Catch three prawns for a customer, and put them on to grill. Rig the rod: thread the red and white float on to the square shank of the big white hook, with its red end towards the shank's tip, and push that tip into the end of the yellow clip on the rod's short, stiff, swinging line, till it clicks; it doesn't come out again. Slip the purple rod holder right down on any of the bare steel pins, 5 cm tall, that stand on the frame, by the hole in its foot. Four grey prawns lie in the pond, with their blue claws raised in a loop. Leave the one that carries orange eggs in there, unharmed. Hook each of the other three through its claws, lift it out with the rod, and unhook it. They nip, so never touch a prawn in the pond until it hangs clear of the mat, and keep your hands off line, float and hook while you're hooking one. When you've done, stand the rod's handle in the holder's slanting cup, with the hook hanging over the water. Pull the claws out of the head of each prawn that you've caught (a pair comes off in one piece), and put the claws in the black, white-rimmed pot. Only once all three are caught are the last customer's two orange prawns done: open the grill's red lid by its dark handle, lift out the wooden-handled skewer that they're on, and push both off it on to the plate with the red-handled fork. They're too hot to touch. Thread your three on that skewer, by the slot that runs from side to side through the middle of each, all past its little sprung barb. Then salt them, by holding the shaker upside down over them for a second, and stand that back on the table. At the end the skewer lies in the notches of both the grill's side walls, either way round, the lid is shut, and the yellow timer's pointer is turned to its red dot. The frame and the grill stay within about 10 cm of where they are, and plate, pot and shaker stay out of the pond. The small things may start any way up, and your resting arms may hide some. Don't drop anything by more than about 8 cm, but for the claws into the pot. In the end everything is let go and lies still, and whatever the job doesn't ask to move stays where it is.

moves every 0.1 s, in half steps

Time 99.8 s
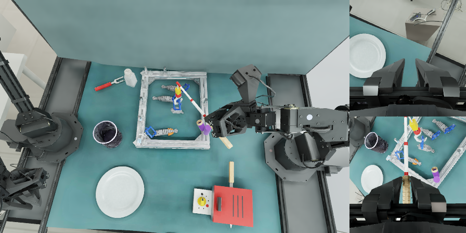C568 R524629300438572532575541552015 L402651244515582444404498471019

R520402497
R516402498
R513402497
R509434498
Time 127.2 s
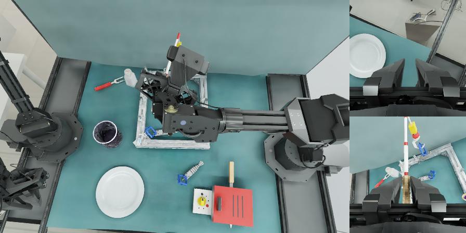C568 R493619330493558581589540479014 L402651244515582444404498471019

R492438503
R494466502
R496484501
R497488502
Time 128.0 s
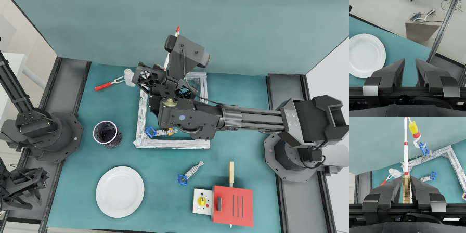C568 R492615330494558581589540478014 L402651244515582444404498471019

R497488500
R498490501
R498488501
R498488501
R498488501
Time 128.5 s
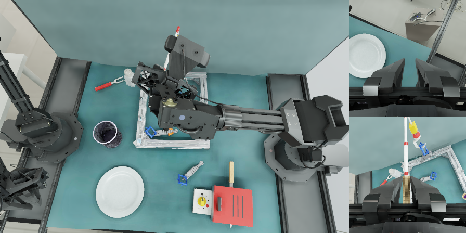C568 R492615330494558581589540478014 L402651244515582444404498471019

R498488501
R497490500
R498488501
R498490501
R498488501
R498488501
R498488501
R499486498500494500490
R499482498500492500490
R499476496499490498490
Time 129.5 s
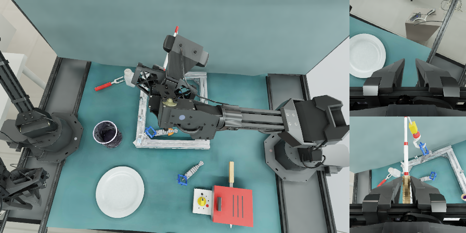C568 R492615329493559581590538480014 L401651244515582444404498471019

R501470492497486500490
R504462489494482499490
R507452487494478499490
R509442486494474499490
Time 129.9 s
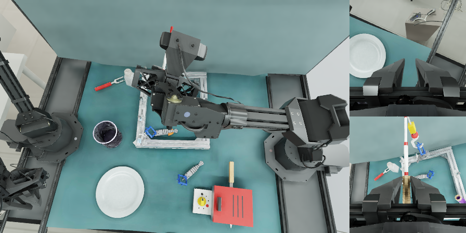C568 R492613327488562578594532489014 L401651244515582444404498471019

R508442484494472499490
R507442480493468498490
R509438478492464496490
R510438477495462496490
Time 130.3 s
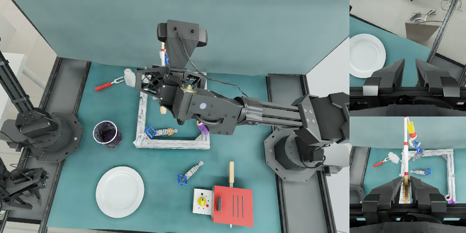C568 R493609323479567571597524507014 L401651244515582444404498471019

R511436479495462496490
R510442477495462496490
R507446477496462495490
R510446477498462497490
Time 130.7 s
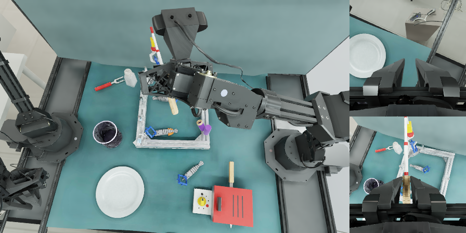C568 R494604319469572562595515529014 L401651244515582444404498471019

R509446476499462498490
R509448478500462500490
R509450478500460500490
R510454477502460499490
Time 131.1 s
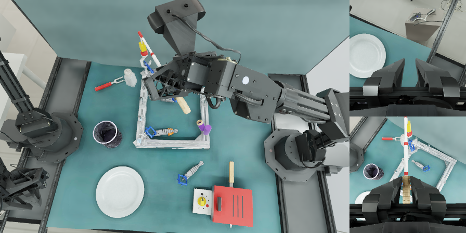C568 R495600315460575553586509551014 L401651244515582444404498471019

R510458477502460499490
R509462476503460498490
R507466477503462498490
R507470477503462498490
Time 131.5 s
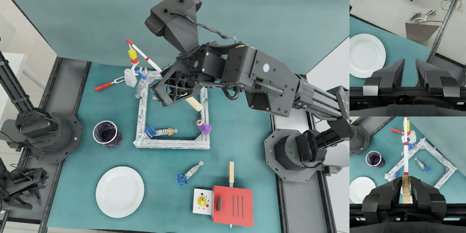C568 R497597311453577544571503570014 L401651244515582444404498471019

R509472476503460498490
R510472477506460498490
R509472476504460499490
R508476474504460499490
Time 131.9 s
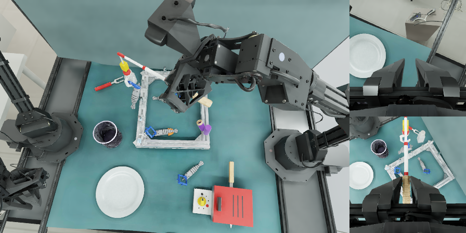C568 R498595308448579534552497586014 L401651244515582444404498471019

R509478476504462499490
R508480474506462501490
R508480474507460502490
R508482474507460502490
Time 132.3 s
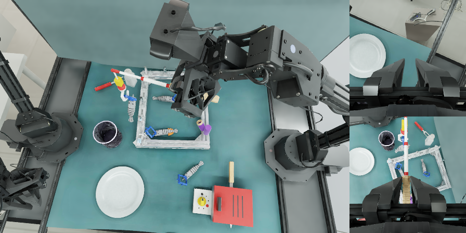C568 R500595304444580524529491595014 L401651244515582444404498471019

R508484474507460502490
R507488472506460501490
R508488474506460501490
R508488474505464504490
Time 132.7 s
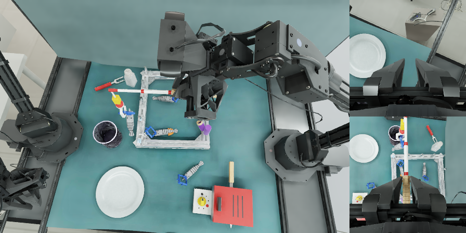C568 R501595301443581514505486599014 L401651244515582444404498471019

R506488475505468504490
R504490479504474505490
R504492479502474503490
R504490479502474506490
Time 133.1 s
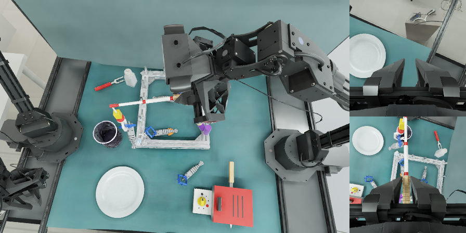C568 R502597298442581507487482598014 L401651244515582444404498471019

R506492478502474506490
R503488485499482506490
R501484489498492507490
R501484492498498507490
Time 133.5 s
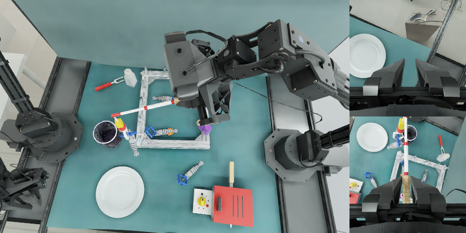C568 R503597297442581503479481596014 L401651244515582444404498471019

R501484492498498507490
R501486492498498504490
R498484491496498505490
R500484493498498507490
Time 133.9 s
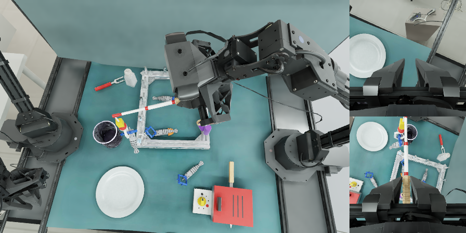C568 R503597297442582503479481596014 L401651244515582444404498471019

R498482491498498507490
R497484492498498507490
R498484491498498507490
R498484494498498507490
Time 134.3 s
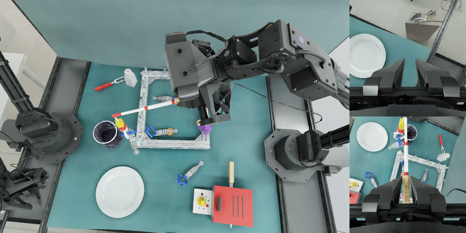C568 R503597297442581503479481596014 L401651244515582444404498471019

R498484491498498507490
R500484490498498507490
R500482493498498507490
R500484493496498505490
R500486493496498505490
R501490484501484504490
R502496476504470505490
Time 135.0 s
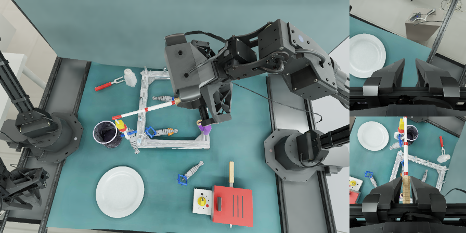C568 R503598296442582501473480594014 L402651244515582444404498471019

R505500471505462506490
R507502470505460506490
R508502468503460508490
R508506468502460506490
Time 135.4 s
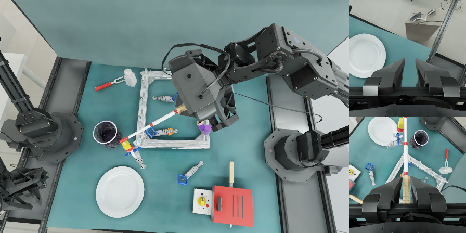C568 R505601293444582491450475583014 L402651244515582444404498471019

R506508468500462507490
R507512467500460507490
R507514467499460508490
R507514467499460508490
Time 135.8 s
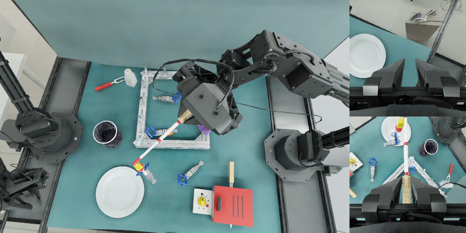C568 R506606289447582479431473567014 L402651244515582444404498471019

R506516465497462510490
R506518465496462511490
R505524464496462511490
R506526462494462512490
